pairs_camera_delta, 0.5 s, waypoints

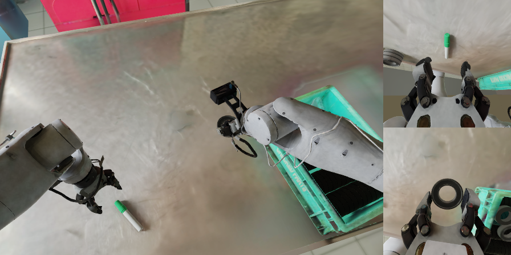R 118 -6 734, -27 3 96, 86 -44 25, 75. L -239 198 663, 22 64 74, 66 -65 38, 66. Camera 791, 0 -50 -87

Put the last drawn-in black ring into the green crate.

R: position x=+201 y=-7 z=+1 rotation rx=+0.4 ry=+1.7 rz=+3.6 grip=-41 | L: rotation rx=+0.0 ry=+0.0 rz=-0.1 grip=+1
